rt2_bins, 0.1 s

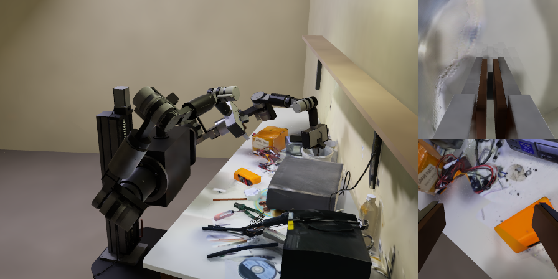R 435 77 245, 34 63 -70, 39 -77 -50, 54. L 742 366 36, 16 -2 -99, -58 -81 -8, 3. Base. Head 1 43. Camera 759 -1687 866, -25 91 -34, 96 27 0

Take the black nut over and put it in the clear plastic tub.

0 128 128 128 128 128 128 65 128 128 128 128 128 128 200 128 128 128 128 128
